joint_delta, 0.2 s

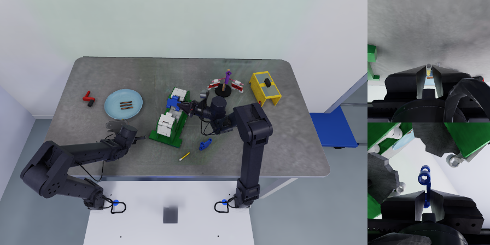R joints 16 119 50 63 -53 29, 404 -37 152, 34 94 0, -77 28 58, 6. L joints -32 79 25 5 -27 -28, 302 206 45, 70 8 -70, -11 99 1, 7. Camera -166 -34 928, 52 -2 -85, -1 -100 2

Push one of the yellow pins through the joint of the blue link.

R500500500500500500494 L528486494555567630493
